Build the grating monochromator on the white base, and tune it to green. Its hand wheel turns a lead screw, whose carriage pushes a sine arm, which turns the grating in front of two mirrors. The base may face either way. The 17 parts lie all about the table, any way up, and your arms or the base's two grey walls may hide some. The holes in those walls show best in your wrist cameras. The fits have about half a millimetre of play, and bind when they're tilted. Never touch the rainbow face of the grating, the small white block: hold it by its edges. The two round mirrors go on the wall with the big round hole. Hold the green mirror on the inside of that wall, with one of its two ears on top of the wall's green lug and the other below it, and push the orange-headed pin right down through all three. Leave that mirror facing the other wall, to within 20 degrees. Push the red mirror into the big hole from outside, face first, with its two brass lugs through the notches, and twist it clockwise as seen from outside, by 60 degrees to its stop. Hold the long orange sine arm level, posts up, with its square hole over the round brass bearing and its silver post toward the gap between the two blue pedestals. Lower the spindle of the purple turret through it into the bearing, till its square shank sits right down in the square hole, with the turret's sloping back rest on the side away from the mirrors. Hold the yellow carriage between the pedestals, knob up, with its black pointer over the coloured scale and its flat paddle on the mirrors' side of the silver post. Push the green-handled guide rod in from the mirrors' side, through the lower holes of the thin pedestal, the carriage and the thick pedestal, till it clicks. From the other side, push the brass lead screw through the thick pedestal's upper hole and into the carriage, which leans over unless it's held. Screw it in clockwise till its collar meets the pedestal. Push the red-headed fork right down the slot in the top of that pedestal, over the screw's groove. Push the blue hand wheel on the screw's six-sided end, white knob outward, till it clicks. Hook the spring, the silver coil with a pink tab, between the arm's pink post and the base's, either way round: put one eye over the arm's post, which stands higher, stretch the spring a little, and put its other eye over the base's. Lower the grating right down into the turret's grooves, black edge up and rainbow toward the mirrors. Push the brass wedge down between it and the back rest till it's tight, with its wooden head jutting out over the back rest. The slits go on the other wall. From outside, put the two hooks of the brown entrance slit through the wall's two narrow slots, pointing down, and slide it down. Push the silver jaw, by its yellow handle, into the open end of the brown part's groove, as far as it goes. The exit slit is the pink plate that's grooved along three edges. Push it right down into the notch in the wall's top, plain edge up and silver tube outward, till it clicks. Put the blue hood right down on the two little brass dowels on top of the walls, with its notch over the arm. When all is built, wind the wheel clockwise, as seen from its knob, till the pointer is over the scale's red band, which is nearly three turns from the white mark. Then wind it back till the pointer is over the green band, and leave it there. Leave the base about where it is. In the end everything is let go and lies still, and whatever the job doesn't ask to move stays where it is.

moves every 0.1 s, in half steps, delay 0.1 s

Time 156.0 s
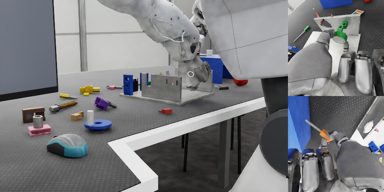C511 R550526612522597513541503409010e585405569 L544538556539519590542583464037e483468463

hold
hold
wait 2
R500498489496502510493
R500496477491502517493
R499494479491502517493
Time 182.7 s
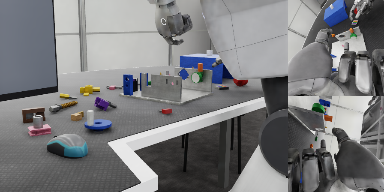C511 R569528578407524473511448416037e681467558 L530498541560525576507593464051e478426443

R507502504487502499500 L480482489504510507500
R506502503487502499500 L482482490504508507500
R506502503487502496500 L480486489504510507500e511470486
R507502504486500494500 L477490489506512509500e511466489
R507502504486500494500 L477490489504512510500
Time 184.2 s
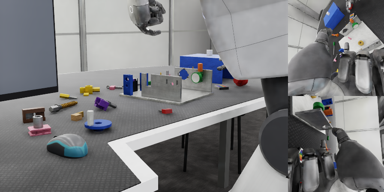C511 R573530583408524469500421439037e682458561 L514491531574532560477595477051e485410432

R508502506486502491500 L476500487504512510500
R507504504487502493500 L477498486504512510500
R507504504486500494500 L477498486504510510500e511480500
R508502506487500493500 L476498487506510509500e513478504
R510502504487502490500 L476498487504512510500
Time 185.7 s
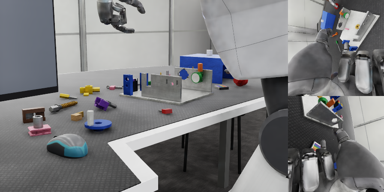C511 R580534588414535462476408469037e683455560 L495491520580546539450586501051e490404429

R508502506490502487500e491482520 L476502487503512508500e503494503
R507504504490502487500 L476502487503512508500
R508504506492502489500 L479502487506512509500
R508502506492502489500 L477502486506512509500
R508502506493504487500 L477502486503512508500
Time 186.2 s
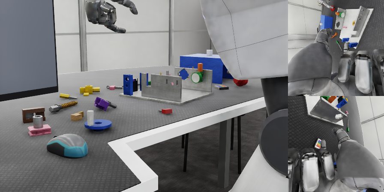C511 R582535590418541460465409478037e681453563 L489491516580551533443582510051e490405428

R507502507493504487500 L477502486504512510500
R508502506492504489500 L477502486504512510500e494520480
R510504504493504487500 L476500487504510507500e493522479
R508508503494508491500 L476502487504510507500
R506506500497504497500 L489502491503506506500
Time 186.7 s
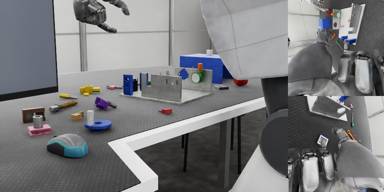C511 R584536592420547462455412486037e678448568 L482492513578557526438576520051e489408425

hold
hold
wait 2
L492500500503502503500e500500503
L473498498507508510500e499500504
L453498493513514518500e499500504
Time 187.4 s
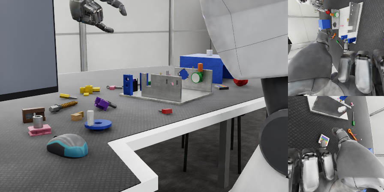C511 R585536592420547462454412487037e678448568 L480492512577559526436573524051e489408424

L441498486515522524500e499500504
L434496476514528526500e497500506
L438496466510530524500e497500506
L446498457506530523500e499500504
L456498456503528517500e499500504
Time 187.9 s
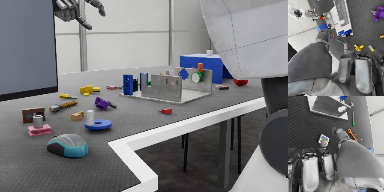C511 R585536592420547462454412487037e678448568 L464491505567572516430554547051e488408425

L469498460500522511500e499500504
L483500474499514507500e500500503
L493500490499506501500e500500503
hold
hold
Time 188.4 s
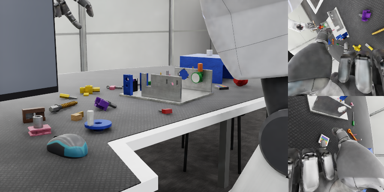C511 R585536592420547462454412487037e678448568 L458491498563577507434549557051e488408426

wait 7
R500488500
R499480499503504506500
R499486499
hold
hold
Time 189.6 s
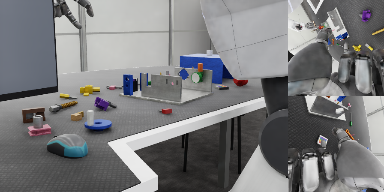C511 R585534591419546464456411486037e680448566 L458491498563577507434549557051e488408426

hold
R497500500e497502503
R489498497496502501500e496504507
R475496491493506504500e491508511
R466496489489508506500e486510517
R458494486484510507500e482510521
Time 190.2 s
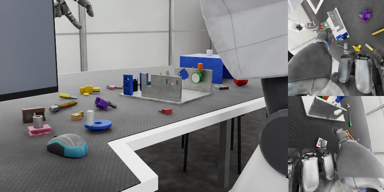C511 R581533590417542465458410491037e678448567 L458491498563577507434549557051e488408426

R453492484484512507500e477508525
R451492484483514506500e474506528
R453494484480516503500e470502532
R458496486480516497500e467496532
R466500486480518491500e465492532
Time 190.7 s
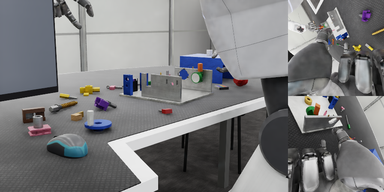C511 R570532586410533470462408512037e672449575 L458491498563577507434549557051e488408426

R476502490482518490500e466486531
R486504497483520486500e463474531
R497504508486522480500e460462531
R513504516490522476500e465456524
R525504520492522472500e469452517
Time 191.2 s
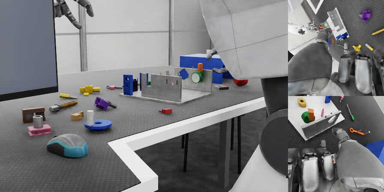C511 R567534585411542482455418535037e662443582 L458491498563577507434549557051e488408426

R537502528494524469500e472448511
R549500536497526469500e477444506
R558494538497528469500e482442499
R565488540499530470500e487442493
R568486540500530472500e492444489
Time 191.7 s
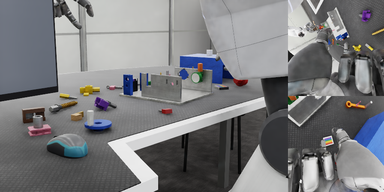C511 R583533593426567503445437554037e656428584 L458491498563577507434549557051e488408426

R568482537499528473500e496448484
R568478534499526476500e499454482
R561476530500526480500e503458480
R552478524501524484500e503464480
R542482517501518487500e503472483
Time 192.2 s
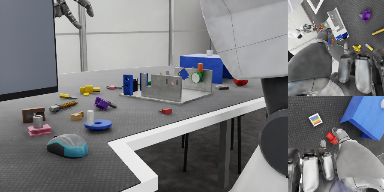C511 R601527600444581518448448568037e656417580 L458491498563577507434549557051e488408426

R531484511499512490500e501480487
R520490506500508494500e501488493
R508496503e501496496
hold
hold
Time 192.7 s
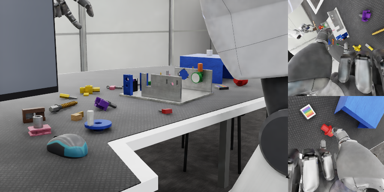C511 R605525602449583522451451572037e656413578 L458491498563577507434549557051e488408426

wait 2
R500512500
R500524500
R499530499
R500528500e483510514
R500524500e480504514
